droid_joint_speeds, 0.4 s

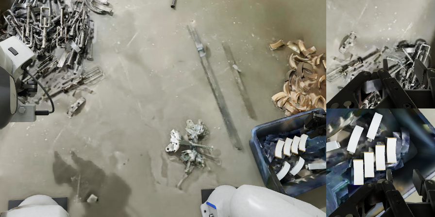R joints -21 -20 -24 -151 -8 114 -20, 225 -532 178, -21 23 -95, 36 92 14, 35. L joints 8 -34 -3 -162 -3 128 6, 335 337 202, 0 0 -100, 0 100 0, 44. Camera 111 122 1046, 21 -20 -96, -5 -98 20

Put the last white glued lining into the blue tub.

[-0.01, 0.00, 0.01, 0.00, 0.00, 0.00, 0.00, 0.60, 0.00, 0.00, 0.00, 0.00, 0.00, 0.00, 0.00, 0.51]
